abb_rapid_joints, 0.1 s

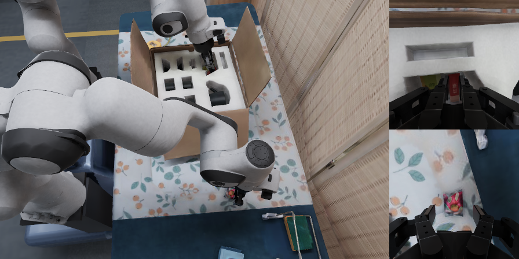R joints 2 28 -6 -115 5 142 -32, 607 -289 78, 0 0 -100, -34 -94 0, 58. L joints 14 10 -20 -138 -9 164 -42, 564 183 145, 28 -13 -95, -2 -99 13, 15. Camera 440 -503 971, 4 45 -89, 100 -8 0
T_ROB_R: MoveAbsJ [1.5,27.8,-5.5,-114.5,4.6,142.0,-31.8], vmax, fine, tool0;
T_ROB_R: g_MoveTo 58.3;
T_ROB_L: MoveAbsJ [13.6,10.1,-19.9,-137.8,-9.5,164.1,-41.7], vmax, fine, tool0;
T_ROB_L: g_MoveTo 14.7;

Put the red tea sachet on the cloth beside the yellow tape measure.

T_ROB_L: MoveAbsJ [11.6,7.3,-18.3,-140.1,-5.4,167.8,-46.9], vmax, fine, tool0;
T_ROB_L: g_MoveTo 14.2;
